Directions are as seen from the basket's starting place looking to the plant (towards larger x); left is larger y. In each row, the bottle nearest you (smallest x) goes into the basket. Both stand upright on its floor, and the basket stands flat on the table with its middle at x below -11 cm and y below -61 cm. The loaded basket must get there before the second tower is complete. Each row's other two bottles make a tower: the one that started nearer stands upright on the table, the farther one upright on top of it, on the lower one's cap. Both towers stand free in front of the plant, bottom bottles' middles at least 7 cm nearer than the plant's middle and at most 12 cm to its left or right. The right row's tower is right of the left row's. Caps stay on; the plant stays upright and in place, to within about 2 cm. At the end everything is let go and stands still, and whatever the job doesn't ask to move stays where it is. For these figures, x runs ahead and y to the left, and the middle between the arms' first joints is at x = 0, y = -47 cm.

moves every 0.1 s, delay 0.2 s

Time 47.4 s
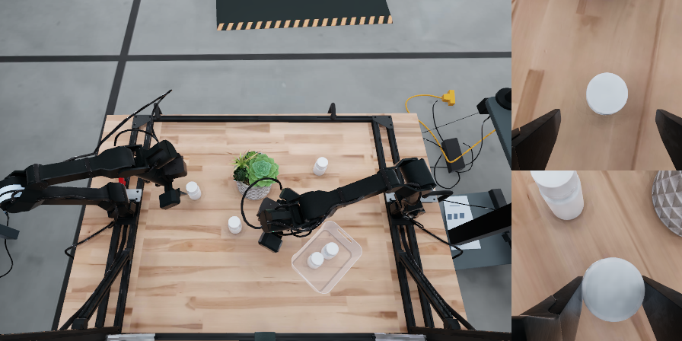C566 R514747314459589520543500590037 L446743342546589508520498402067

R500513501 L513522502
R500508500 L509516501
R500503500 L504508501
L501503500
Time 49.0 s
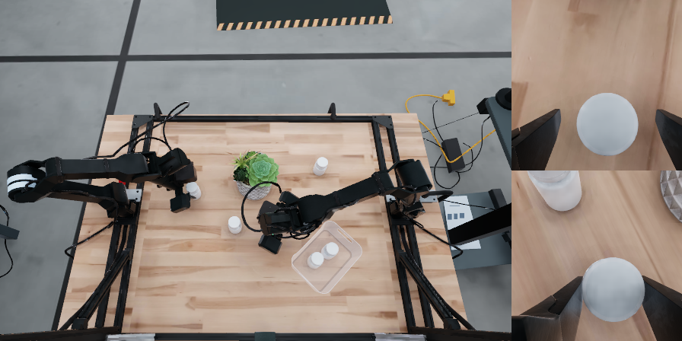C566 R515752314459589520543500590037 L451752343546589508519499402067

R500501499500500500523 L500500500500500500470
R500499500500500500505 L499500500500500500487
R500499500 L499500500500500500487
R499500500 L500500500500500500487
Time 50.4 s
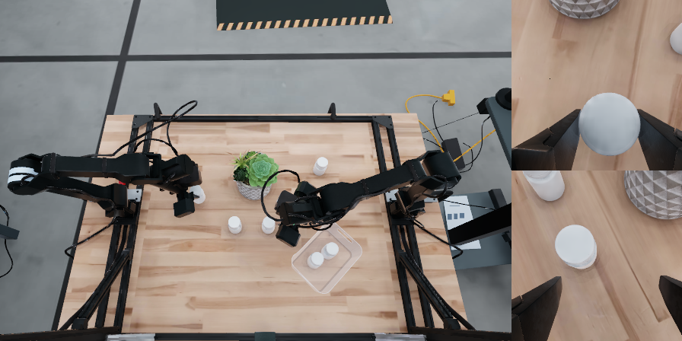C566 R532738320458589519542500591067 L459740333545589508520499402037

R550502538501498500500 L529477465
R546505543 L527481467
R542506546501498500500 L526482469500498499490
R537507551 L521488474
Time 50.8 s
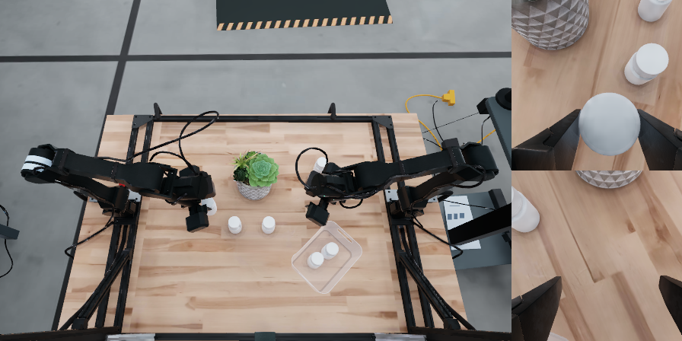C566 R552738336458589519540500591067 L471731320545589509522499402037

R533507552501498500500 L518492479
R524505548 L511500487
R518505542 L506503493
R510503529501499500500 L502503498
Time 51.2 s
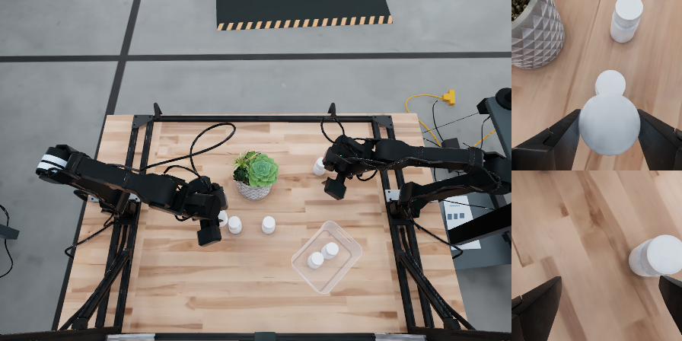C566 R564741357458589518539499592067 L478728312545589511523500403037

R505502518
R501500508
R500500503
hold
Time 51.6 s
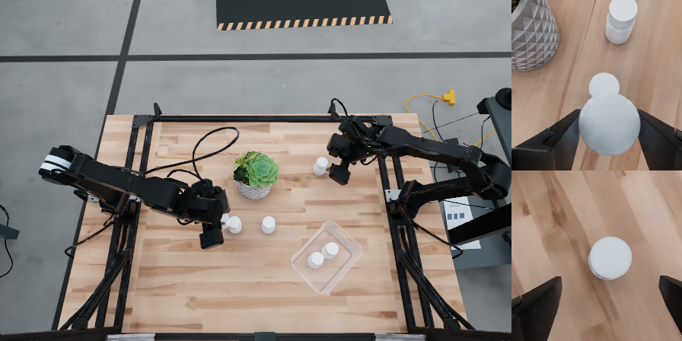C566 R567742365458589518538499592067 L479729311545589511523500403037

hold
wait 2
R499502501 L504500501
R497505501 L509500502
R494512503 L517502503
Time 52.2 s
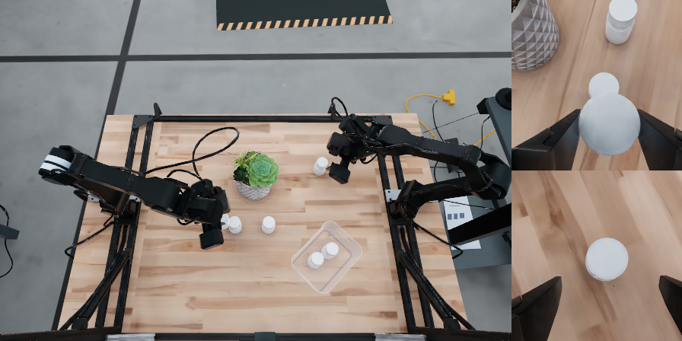C566 R567742365458589518538499592067 L479729311545589511523500403037

R491518504 L523505504
R490520504 L518509504
R491520505499500501500 L510513502
R493515503 L504511500
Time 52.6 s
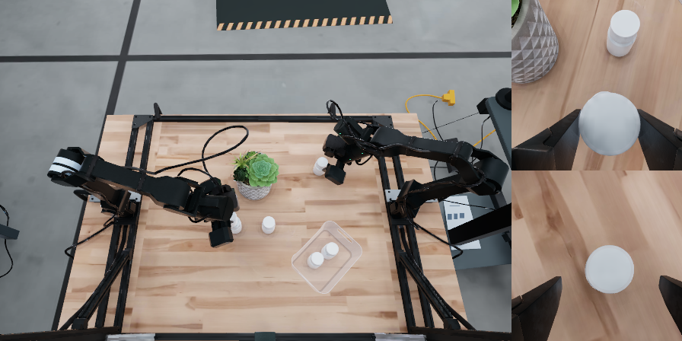C566 R563748366457589518538500593067 L486731313545589511524500403037

R496510502 L501508499
R498504501 L500503500
L499502500
hold
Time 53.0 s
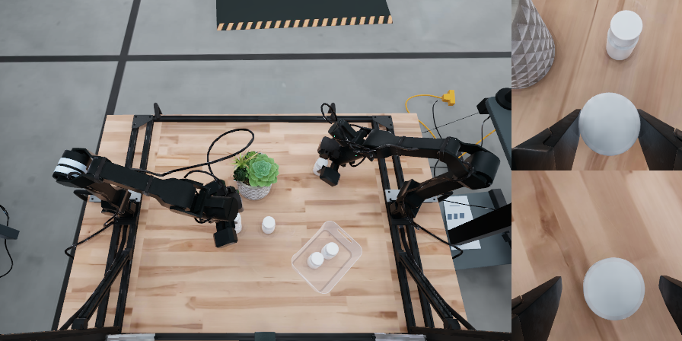C566 R561752367457589517537501593067 L487734313545589511524500403037

hold
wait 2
R500500500500500499460 L500500500499500500531
R500500500500500499460 L500500500499499500531
R500500500500500500469 L500500500500500500523
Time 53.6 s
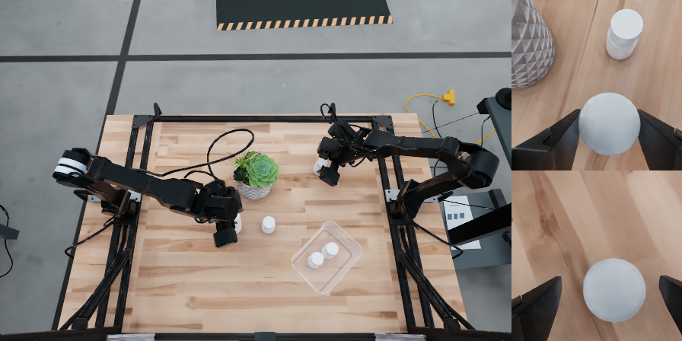C566 R561752367457589517537501593055 L487734313545589510524500403044

R500500500500500500487 L500499500500500500505
R500500500501500500487
R500500500500500500487
hold
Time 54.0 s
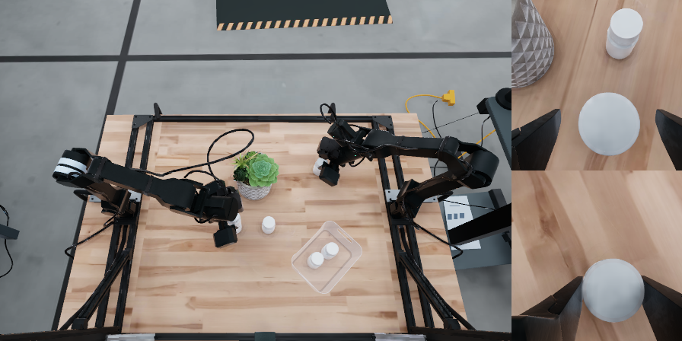C566 R561752367457589517537500593038 L487734313545589510524499403067

R499494499 L499498500
R499489498 L498496499
R490481487 L495491499
R482477476 L494486498
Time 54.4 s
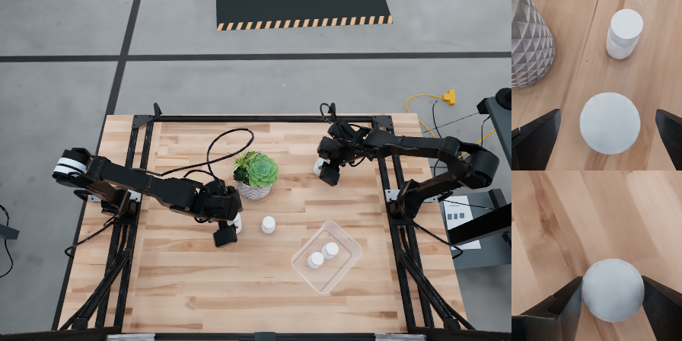C566 R561750367458589517537501593038 L487733313545589510524499403067

R472474463500501501490 L488484498
R468475456500503501490 L482485496
R465476451 L474486494
R465478452499502500490 L468488493
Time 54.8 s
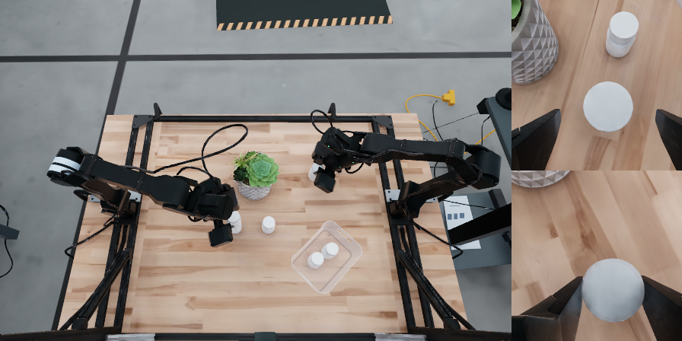C566 R552741353457589517538500592038 L482727312545589510524499403067

R464480452 L468490494
R463480451499502500490 L469492494
R464482451 L475493495
R464482450500502501490 L480495495
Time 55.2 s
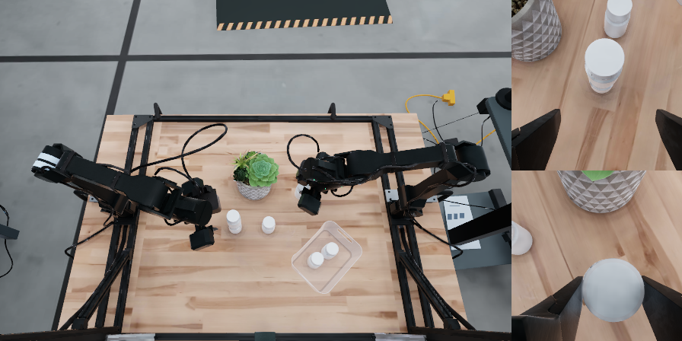C566 R538733333458589518540500592038 L470722309545589510524499403067

R468488456 L487497498
R472491461499502500490 L491499499
R481498476 L496500499
R488502486
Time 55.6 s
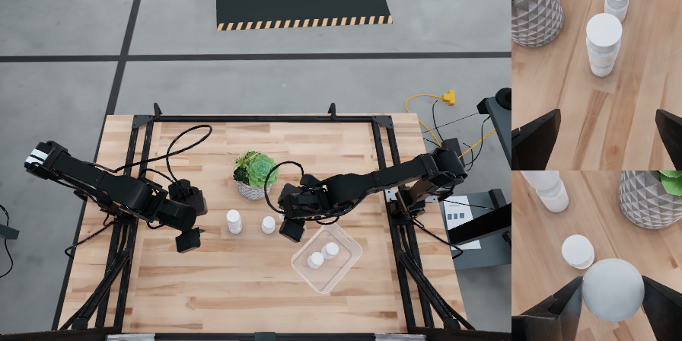C566 R525728315458589519542500591038 L464720308545589511524499403067

R495503494
R498500498
hold
hold
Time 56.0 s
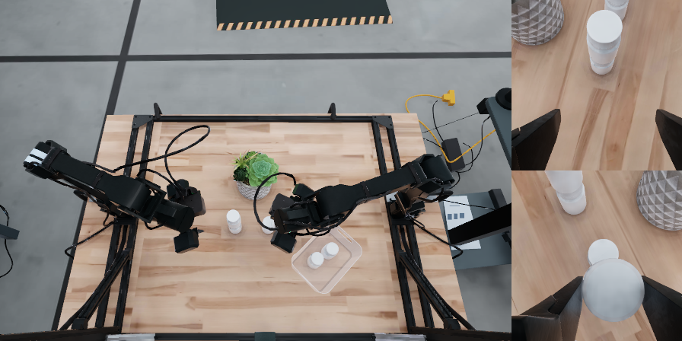C566 R522729311459589519543500591038 L464720307545589511524500403067

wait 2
R496500502
R492501504
R485503508
R480506510
R484510508
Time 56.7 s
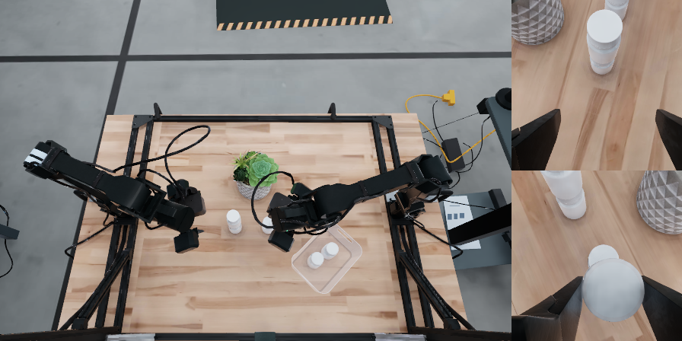C566 R519729312458589519543501590038 L464721307545589511524500403067

R490513503500500501490
R497511501
R499508500
R500503500
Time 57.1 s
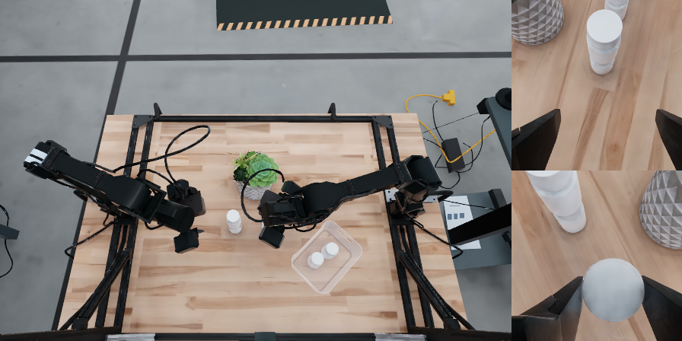C566 R514733314457588519543501590038 L464721307545589511524500403067

hold
hold
hold
hold
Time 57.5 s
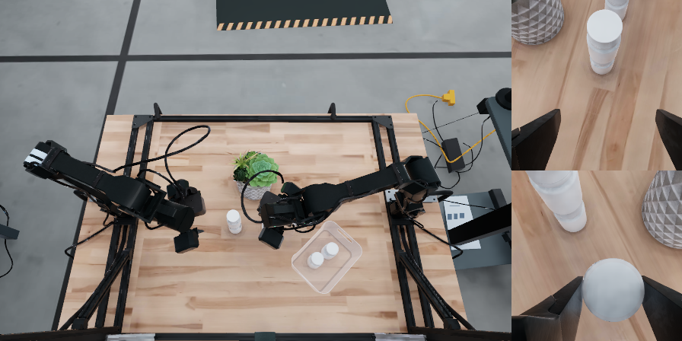C566 R514734314458588519543501590038 L464721307545589511524500403067

R501501500500500500531
R500500499500500500531
R501501500500500499523
R500499501500500500505
hold
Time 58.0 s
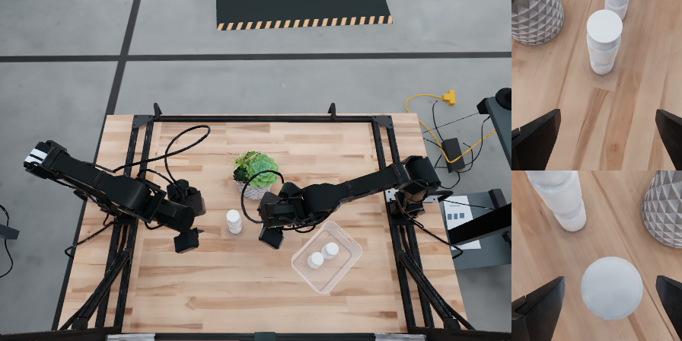C566 R514734314458589519543501590067 L464720307545589511524500403067

hold
hold
hold
R500500500
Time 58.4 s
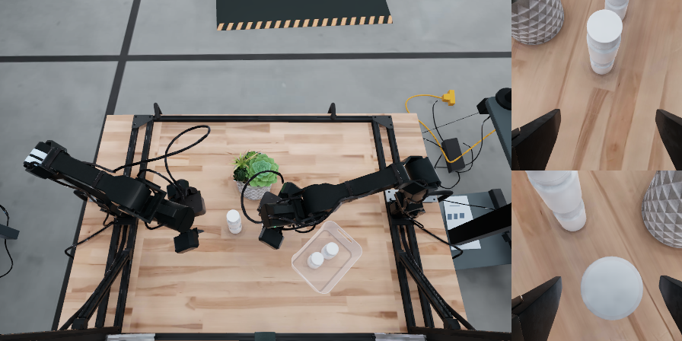C566 R514734314458589519543501590068 L464721307545589511524500403067

R502495499
R504491498
R510484495
R515479493
R527479486
R536481481
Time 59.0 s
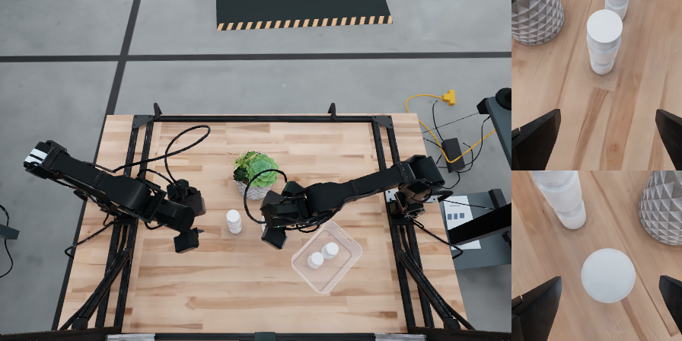C566 R518729313458589520543501590068 L464720307545589511524500403067

R538487481
R534490483
R523494489
R515496493
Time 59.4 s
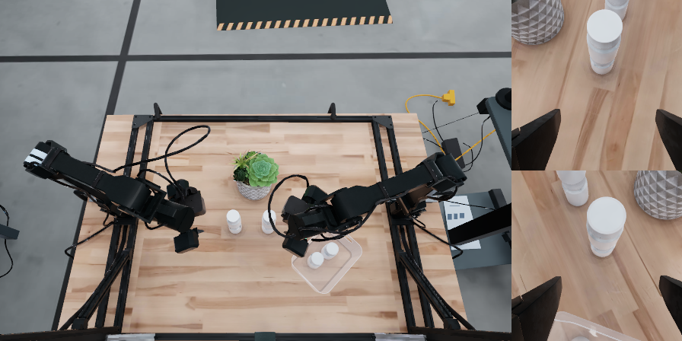C566 R532722306457588520543501590068 L464721307545589511524500403067

R506499497
R502500499
hold
hold
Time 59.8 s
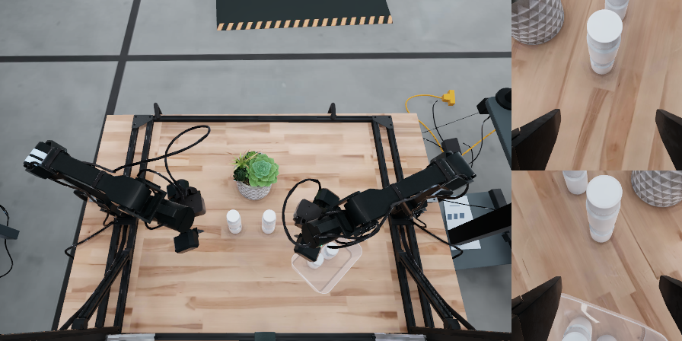C566 R536721304457588520543501590068 L464721307545589511524500403067

hold
hold
hold
hold
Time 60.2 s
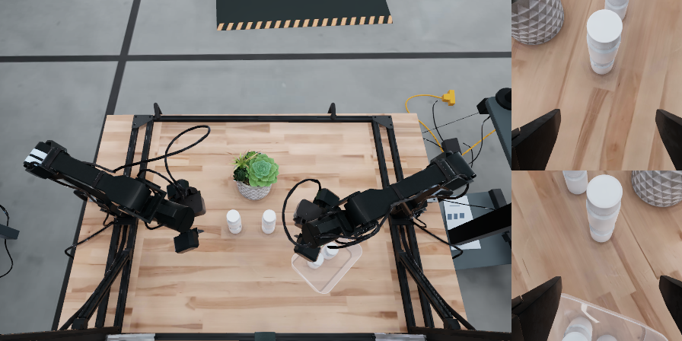C566 R536721304457588520543501590068 L464721307545589511524500403067

hold
hold
hold
hold
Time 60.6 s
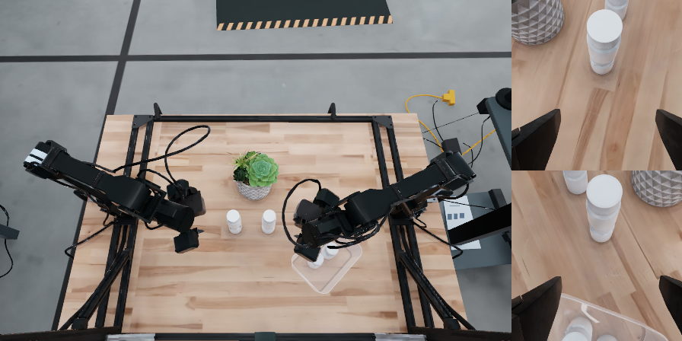C566 R536721304457588520543501590068 L464721307545589511524500403067

hold
hold
hold
hold
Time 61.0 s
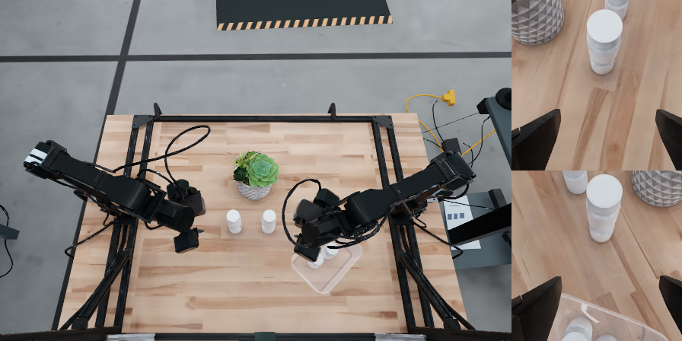C566 R536721304457588520543501590068 L464721307545589511524500403067

done
